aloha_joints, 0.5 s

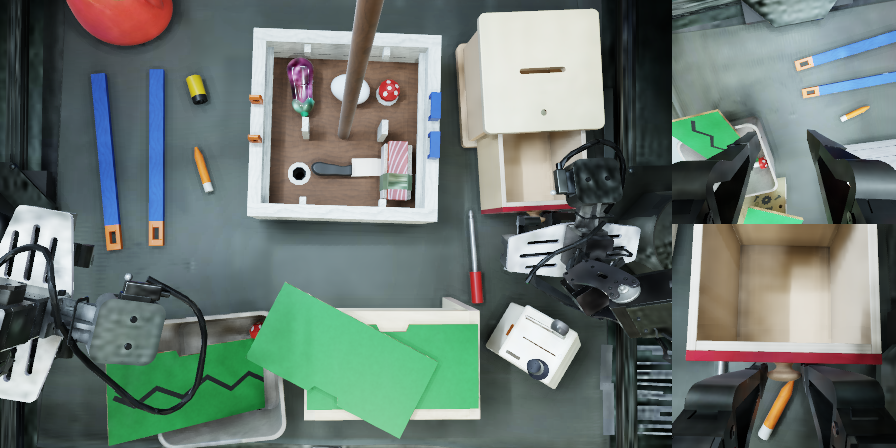R joints 19 -17 59 -30 58 125, 26 -279 55, 43 3 -90, 7 -100 0, 26. L joints -13 -22 26 -1 85 -4, -50 243 208, 0 0 -100, 98 -17 0, 42. Camera -2 3 701, 3 -3 -100, 0 -100 3
[-0.232, -0.382, 0.448, -0.010, 1.491, -0.066, 0.65, 0.330, -0.298, 1.024, -0.519, 1.013, 2.174, 0.41]

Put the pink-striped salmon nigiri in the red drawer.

[-0.232, -0.382, 0.448, -0.010, 1.492, -0.066, 0.66, 0.335, -0.293, 1.021, -0.512, 1.019, 2.170, 0.78]
